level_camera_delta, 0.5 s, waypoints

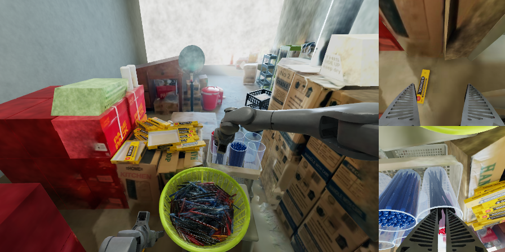R 174 545 718, 5 79 61, -96 -13 25, 15. L -204 853 390, 0 86 50, 100 0 0, 119. Base. Camera 670, -1 51 86, 100 1 0

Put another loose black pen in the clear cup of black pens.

R487446433486514512506 L500500500 B500500500
